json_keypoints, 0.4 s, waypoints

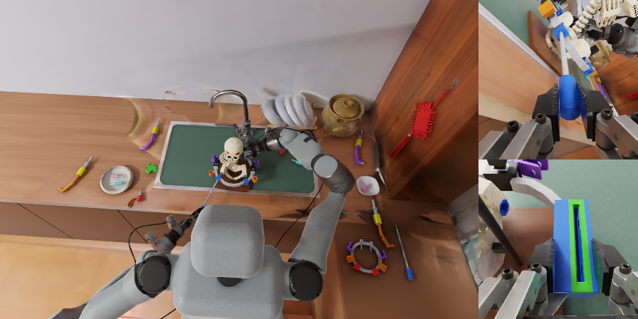R 632 22 62, 7 78 -62, 100 -9 0, 31. L 320 166 64, 82 -56 -14, -17 -47 87, 16. Camera -163 -35 1227, 55 3 -84, 6 -100 0
{"right": {"points": [623.3, -71.7, 136.7, 606.8, 24.5, 62.3, 657.6, 19.7, 62.4]}, "left": {"points": [221.7, 233.1, 81.1, 316.9, 157.8, 79.7, 322.9, 174.6, 48.6]}}

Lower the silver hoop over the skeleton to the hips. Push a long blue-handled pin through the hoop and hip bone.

{"right": {"points": [623.1, -72.2, 136.4, 611.7, 23.4, 62.0, 652.2, 19.7, 62.1]}, "left": {"points": [235.5, 224.7, 78.4, 332.6, 153.9, 71.3, 336.0, 163.1, 53.9]}}
